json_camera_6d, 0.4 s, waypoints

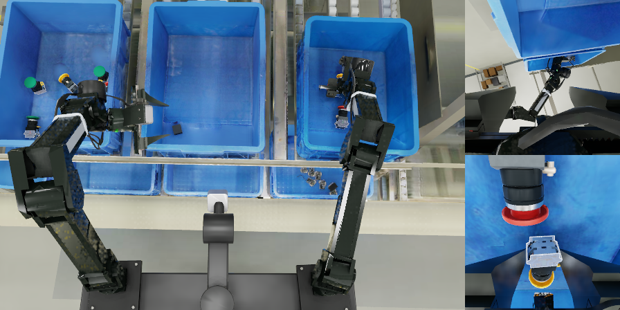R 366 -220 1232, 6 -18 98, -99 -13 3, 42. L -172 -89 940, 89 -3 46, -5 -100 2, 73. Camera 851, 0 -33 -94
{"right": {"position": [0.366, -0.220, 1.232], "rotation": [-0.118, 0.975, 0.187, -0.991, -0.126, 0.034], "gripper": 0.042}, "left": {"position": [-0.172, -0.089, 0.940], "rotation": [-0.463, 0.044, 0.885, -0.050, -0.998, 0.023], "gripper": 0.073}}

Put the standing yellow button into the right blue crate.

{"right": {"position": [0.368, -0.219, 1.233], "rotation": [-0.110, 0.976, 0.189, -0.992, -0.121, 0.046], "gripper": 0.068}, "left": {"position": [-0.172, -0.089, 0.939], "rotation": [-0.462, 0.055, 0.885, -0.056, -0.998, 0.033], "gripper": 0.074}}
